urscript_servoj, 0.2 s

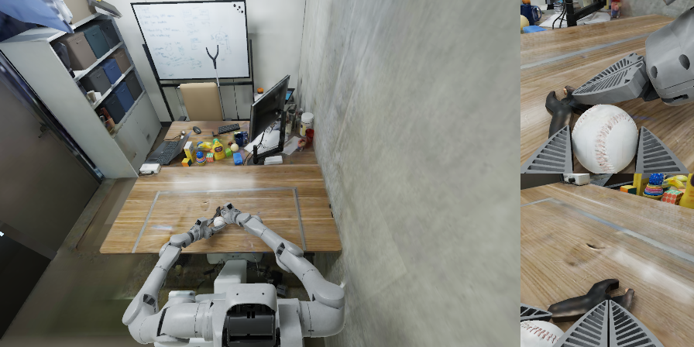R joints -3 7 -59 -43 37 -26 0, 687 247 33, 58 56 -59, 69 -72 0, 0. L joints 52 52 10 -95 -36 23 -27, 602 261 37, 68 -48 -55, -57 -82 1, 79. Camera -113 -42 1262, 68 2 -73, 0 -100 -3
servoj([-0.0455, 0.1295, -1.0281, -0.7564, 0.6428, -0.4533, -0.0052]) # right
rq_move(255) # right
servoj([0.9103, 0.9053, 0.1733, -1.6618, -0.6325, 0.4086, -0.4778]) # left
rq_move(88) # left

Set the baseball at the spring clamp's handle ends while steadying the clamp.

servoj([-0.0389, 0.1376, -1.0301, -0.7381, 0.6430, -0.4596, -0.0017]) # right
servoj([0.9108, 0.9023, 0.1776, -1.6526, -0.6251, 0.3884, -0.4866]) # left
rq_move(52) # left
